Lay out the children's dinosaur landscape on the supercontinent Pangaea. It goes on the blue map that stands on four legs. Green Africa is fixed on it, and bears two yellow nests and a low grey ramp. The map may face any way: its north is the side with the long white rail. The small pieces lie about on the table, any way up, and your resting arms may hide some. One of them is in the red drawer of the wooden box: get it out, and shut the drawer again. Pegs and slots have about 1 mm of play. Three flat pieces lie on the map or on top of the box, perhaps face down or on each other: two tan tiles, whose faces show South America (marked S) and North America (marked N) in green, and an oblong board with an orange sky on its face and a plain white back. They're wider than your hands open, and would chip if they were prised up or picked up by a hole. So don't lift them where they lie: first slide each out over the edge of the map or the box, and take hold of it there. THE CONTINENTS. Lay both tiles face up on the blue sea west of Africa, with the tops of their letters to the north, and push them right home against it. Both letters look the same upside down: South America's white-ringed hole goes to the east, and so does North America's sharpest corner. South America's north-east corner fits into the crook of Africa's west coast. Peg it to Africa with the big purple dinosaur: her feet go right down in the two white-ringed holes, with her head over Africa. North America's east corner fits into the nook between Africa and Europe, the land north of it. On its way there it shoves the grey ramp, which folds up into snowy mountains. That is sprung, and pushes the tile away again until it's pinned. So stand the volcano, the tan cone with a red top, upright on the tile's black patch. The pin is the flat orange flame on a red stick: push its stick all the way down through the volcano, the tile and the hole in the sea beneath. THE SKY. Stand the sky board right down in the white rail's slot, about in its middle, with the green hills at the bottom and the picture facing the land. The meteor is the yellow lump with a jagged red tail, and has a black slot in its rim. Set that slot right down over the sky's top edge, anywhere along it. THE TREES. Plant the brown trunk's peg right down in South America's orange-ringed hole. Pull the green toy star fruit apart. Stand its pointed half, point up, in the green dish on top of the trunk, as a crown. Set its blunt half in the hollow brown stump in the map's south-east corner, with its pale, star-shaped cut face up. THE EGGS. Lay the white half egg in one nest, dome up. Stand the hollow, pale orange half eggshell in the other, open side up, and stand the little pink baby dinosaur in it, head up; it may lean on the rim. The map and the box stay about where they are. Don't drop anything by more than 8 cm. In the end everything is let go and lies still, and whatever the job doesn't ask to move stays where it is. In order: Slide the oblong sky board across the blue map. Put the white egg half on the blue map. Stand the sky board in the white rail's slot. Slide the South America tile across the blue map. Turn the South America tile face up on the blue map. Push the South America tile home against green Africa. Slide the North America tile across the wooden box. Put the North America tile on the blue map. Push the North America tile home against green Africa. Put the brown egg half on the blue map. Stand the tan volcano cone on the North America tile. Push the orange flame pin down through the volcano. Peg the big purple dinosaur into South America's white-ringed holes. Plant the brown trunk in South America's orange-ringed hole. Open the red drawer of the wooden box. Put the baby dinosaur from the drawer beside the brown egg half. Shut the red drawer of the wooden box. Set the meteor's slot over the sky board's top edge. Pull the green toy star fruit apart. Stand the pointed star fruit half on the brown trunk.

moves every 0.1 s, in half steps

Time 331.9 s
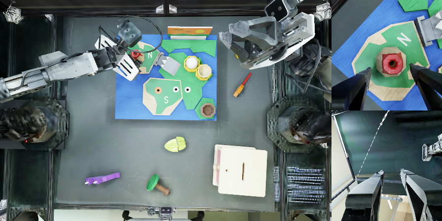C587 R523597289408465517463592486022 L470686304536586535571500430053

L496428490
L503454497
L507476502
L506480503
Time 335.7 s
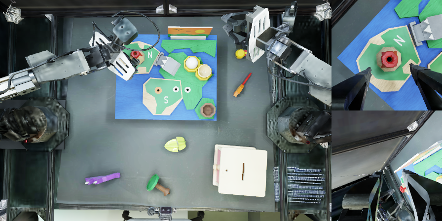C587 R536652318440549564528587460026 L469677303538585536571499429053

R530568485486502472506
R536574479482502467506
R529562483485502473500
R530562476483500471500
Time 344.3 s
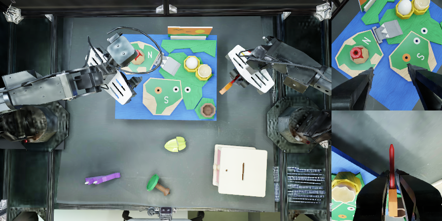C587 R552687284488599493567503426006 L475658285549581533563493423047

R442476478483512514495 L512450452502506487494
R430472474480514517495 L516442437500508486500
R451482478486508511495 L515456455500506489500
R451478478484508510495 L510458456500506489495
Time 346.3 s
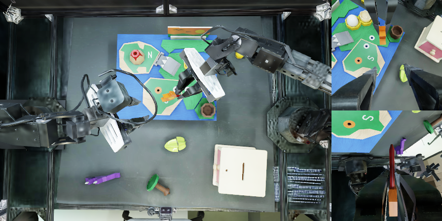C587 R505661267447571454549481415006 L484642257570568522548477416036

R476506476494502503495 L503506503
R480506477493500501495
R483508480494500500495
R485508481
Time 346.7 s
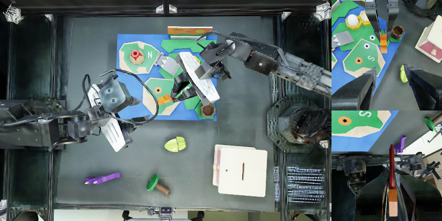C587 R502663265446570453549480415006 L484642257570568522549477416036

R483504483496502501495
R483504483494502503495
R487502484
R493500487
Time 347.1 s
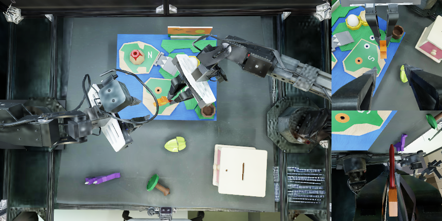C587 R500663263445569453548480415006 L484643257570568522549477416036

R497500489
R499500490
R499500490
R499500490
R499500493
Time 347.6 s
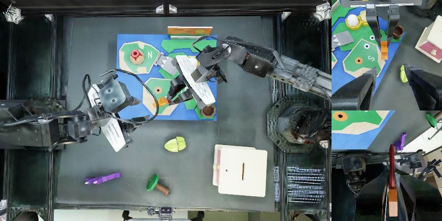C587 R499663263444568452548480415006 L484643257570568522549477416036

R500502494
hold
R503504497
R501504499
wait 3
L511514509499502501500
L525526514
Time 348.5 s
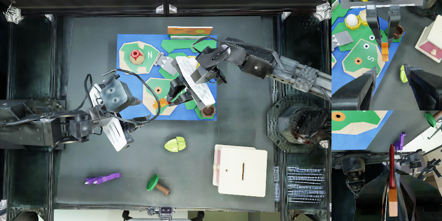C587 R499663262445568452548479415006 L485644258570568521548477416036

L532534522499504501500
L532532519
L525526514
L520520509499502501500
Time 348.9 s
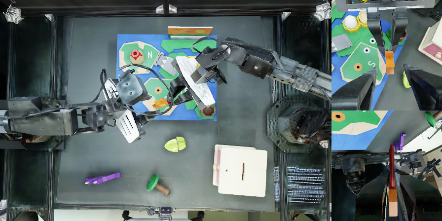C587 R499663262445568452548479415006 L490649261569569520548477415036

L517518506
L515512504
L511502503
L510498504
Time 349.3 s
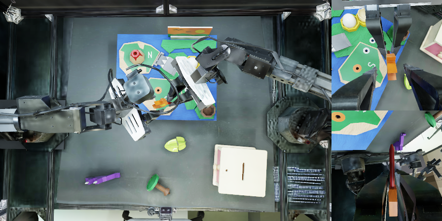C587 R499663262445568452548479415006 L492653261568570520548477415036

L511500503
L513502504
L514502506
L511500503
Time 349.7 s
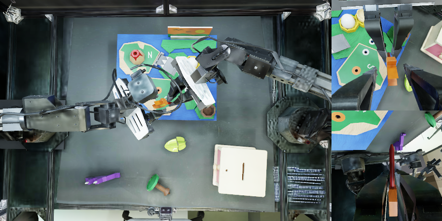C587 R499663262445568452548479415006 L494655262568570519547477415036

L507494504
L504490501
L504488501
L504488501
L504488501501500496464
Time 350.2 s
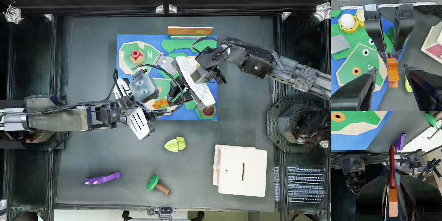C587 R499663262445568452548479415006 L494655262568571519548477415036

L504488501501500496464
L503490500500500497478
L500492500500500497490
L500492500500500497490
L500492500500500497490
L500492500
L500494500
L500494500
L500494500
L500494500
L500494500
L500494500
L500494500
L500496500
hold
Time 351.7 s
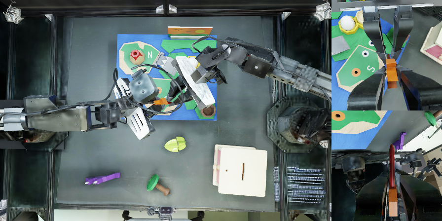C587 R499663262444567452548479415006 L495655262569570519547477415011

hold
R500502500501500499518
R500502500501500499518
R500502500500500497514
L500514500
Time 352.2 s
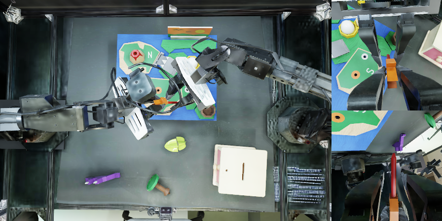C587 R499664262445568452548479415023 L495652262571567520546476414011

L499516501498500507490
R497496503 L500516500498500507490
R497496503 L500512500
R507486510 L501508499
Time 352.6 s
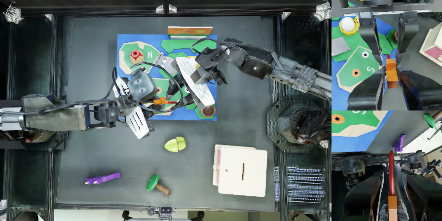C587 R500664262446569452548478415023 L495654262569569519547477415011

R517476517 L501506499
R525464526
R529450533501502504500
R533442537503502506500
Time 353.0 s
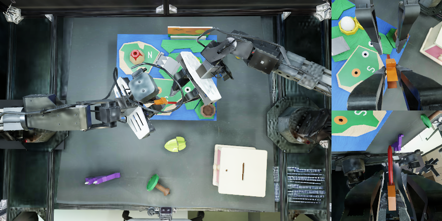C587 R504660265446569451548477415023 L495654262569570519547477415011

R538440539
R527456527
R513474516
R504484504
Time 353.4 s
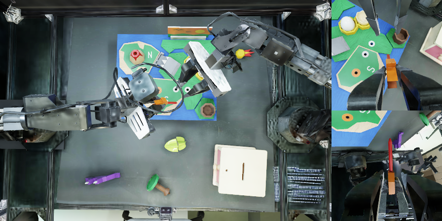C587 R507655269446568451548477415023 L495654262569570519547477415011

R501486501
R501488501
R500488503
R500490503
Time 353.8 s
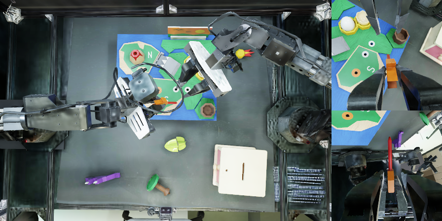C587 R507654269445568452548478415023 L495654262569570519547477415011

R500494503
R500496503
hold
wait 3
R499502501504496504500 L498474507500498503490
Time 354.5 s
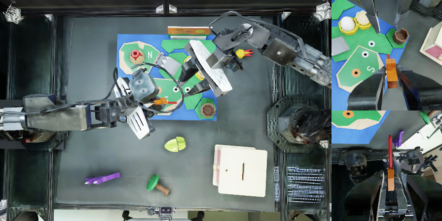C587 R507653269445568452548479415023 L495653262569570519547477415011

R499502504510492507500 L497446514500494503490
R500502506517488514500 L490454544497484511490
R500502508521486516500 L482474568494476520490
R501504507518488513500 L481492566494478520490
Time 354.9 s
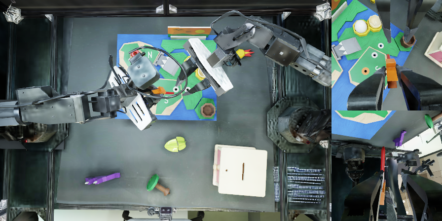C587 R507652270442568455555492417023 L493647270562575524556480420011

R503510509520486512500 L476500568493478521490
R501512507522484514500 L474504568491476523490
R503512506520486512500 L474506559494478520490
R504512507520486512500 L468506562493476518490
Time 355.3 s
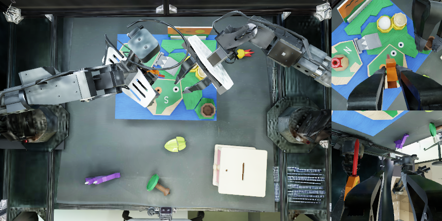C587 R506652272440568459562508422023 L489647281548583529569484429011

R504514507524482513500 L464508563490474521490
R504514507521486510500 L468508556490478518490
R504514507521486510500 L462508556488476520490
R504514507524484513500 L457508559487474521490
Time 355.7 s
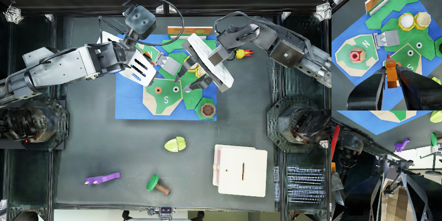C587 R506652274437568462568524430023 L483648291534589529579490440011

R503516506520486509500 L463508548490478518490
R504514507520486509500 L457512550490476518490
R506514509525482512500 L451516550487474521490
R506514509523486509500 L458514540488478517490
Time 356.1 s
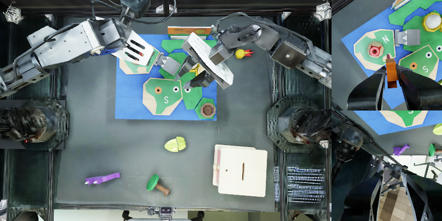C587 R506652275436568465571537440023 L477650299520594527587496450011

R506514509523486509500 L466536533491482511490
R506514509527482510500 L474558519491486508490
R504514507521486507500 L479556510493490507490
R504514510523486509500 L484536504496494504490
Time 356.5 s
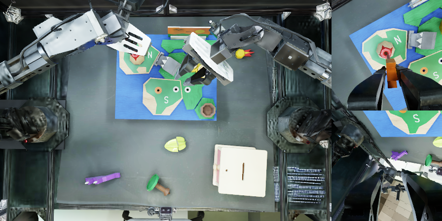C587 R506652277434568470573551454023 L472657304513596525591499458011

R506514511530482510500 L490518498
R505512514535478513500 L493510496
R505514514535478513500 L493508496
R505516514537478512500 L493506496
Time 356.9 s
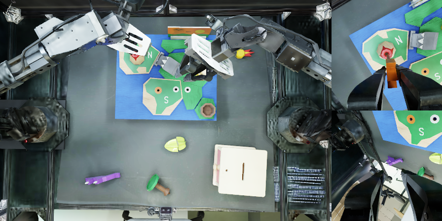C587 R506652279431568474573563473023 L472658305513596525591499458011

R505516514535478510500 L493506496
R505514514537478509500 L494502497
R507512516537478509500 L496498499
R505512517538480510500
